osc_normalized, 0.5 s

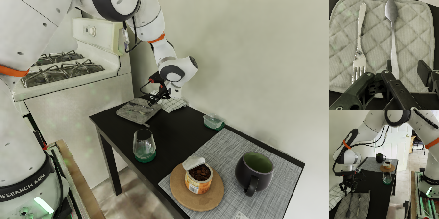R 579 226 52, -26 59 -77, 91 41 1, 43. Camera 94 -430 518, 56 63 -53, 75 -66 1

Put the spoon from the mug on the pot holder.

[0.039, -0.082, 0.413, 0.004, -0.008, -0.004, -0.99]
